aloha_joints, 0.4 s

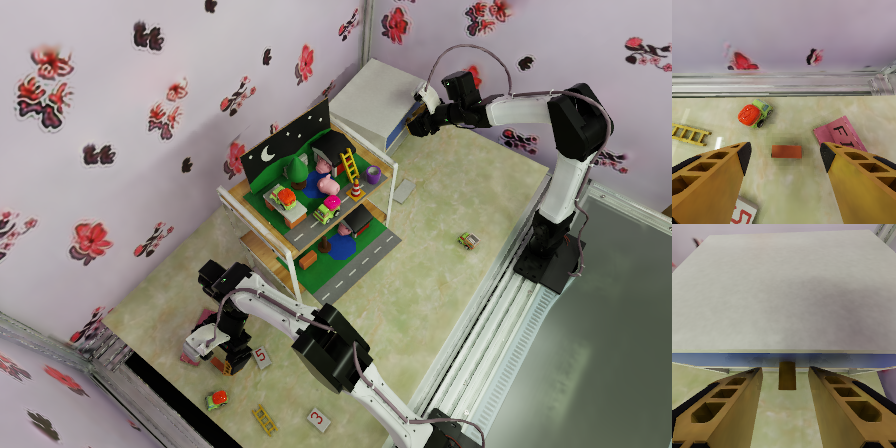R joints -18 102 61 1 -18 -14, 472 -406 116, 79 6 -60, 7 -100 -1, 44. L joints -2 139 119 -68 -44 -89, 473 415 66, 1 70 -71, 100 -2 0, 71. Camera 119 448 1024, 31 -42 -86, -81 -59 0
[-0.032, 2.432, 2.068, -1.192, -0.776, -1.558, 0.77, -0.312, 1.777, 1.073, 0.023, -0.307, -0.237, 0.47]

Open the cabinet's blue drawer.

[-0.032, 2.432, 2.068, -1.192, -0.776, -1.558, 0.76, -0.306, 1.790, 1.074, 0.024, -0.276, -0.222, 0.47]
